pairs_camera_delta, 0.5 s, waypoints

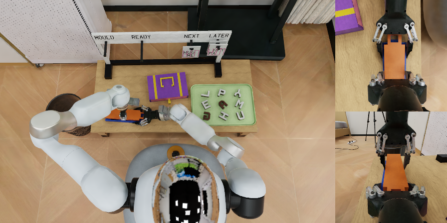R -204 28 1409, -91 6 42, 7 -95 29, 78. L -244 15 1381, -7 29 95, -7 95 -30, 60. Camera 1584, -1 -29 -96

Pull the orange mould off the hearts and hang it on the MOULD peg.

R: position x=+0 y=+0 z=+0 grip=-13 | L: position x=+2 y=-9 z=-26 rotation rx=+0.1 ry=+0.4 rz=+0.1 grip=-13
